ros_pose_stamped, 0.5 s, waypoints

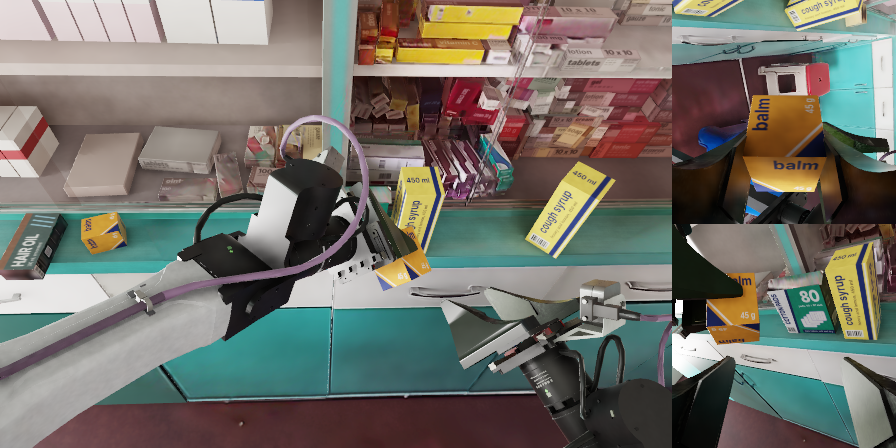R 257 -184 1108, 90 41 14, 43 -81 -40, 86. L 322 -82 1128, 59 -68 -43, -14 -62 77, 48. Camera -8 14 1591, 63 -4 -78, -2 -100 3
right_pose: {position: {x: 0.2565, y: -0.1839, z: 1.1075}, orientation: {x: -0.658, y: -0.004, z: -0.688, w: 0.306}}
right_gripper: {position: 0.0862}
left_pose: {position: {x: 0.3219, y: -0.0825, z: 1.1278}, orientation: {x: 0.844, y: 0.073, z: 0.310, w: 0.432}}
left_gripper: {position: 0.0477}

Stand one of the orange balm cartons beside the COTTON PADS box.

right_pose: {position: {x: 0.3030, y: -0.2532, z: 1.0574}, orientation: {x: -0.715, y: 0.075, z: -0.681, w: 0.142}}
right_gripper: {position: 0.0869}
left_pose: {position: {x: 0.3587, y: -0.0138, z: 1.0844}, orientation: {x: 0.825, y: 0.055, z: 0.467, w: 0.315}}
left_gripper: {position: 0.0436}
